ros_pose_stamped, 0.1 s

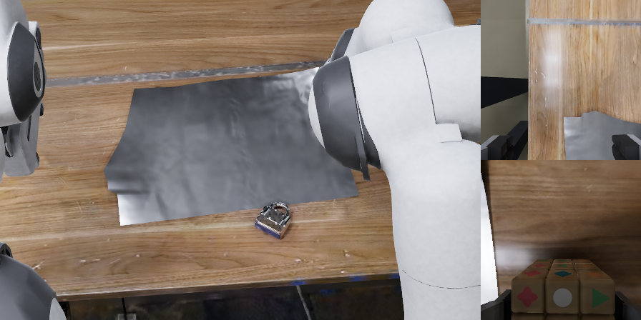R 530 -328 54, 0 0 -100, 0 -100 0, 56. L 419 252 295, 0 0 -100, 100 0 0, 77. Camera -182 14 1080, 56 -5 -83, -9 -100 0
right_pose: {position: {x: 0.5295, y: -0.3282, z: 0.0540}, orientation: {x: 1.000, y: -0.001, z: 0.000, w: 0.001}}
right_gripper: {position: 0.0558}
left_pose: {position: {x: 0.4186, y: 0.2516, z: 0.2948}, orientation: {x: 0.706, y: 0.708, z: -0.001, w: 0.002}}
left_gripper: {position: 0.0768}

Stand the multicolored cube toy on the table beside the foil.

right_pose: {position: {x: 0.5305, y: -0.3265, z: 0.0551}, orientation: {x: 1.000, y: -0.001, z: 0.002, w: 0.001}}
right_gripper: {position: 0.0155}
left_pose: {position: {x: 0.4184, y: 0.2515, z: 0.2952}, orientation: {x: 0.706, y: 0.708, z: 0.000, w: 0.002}}
left_gripper: {position: 0.0773}
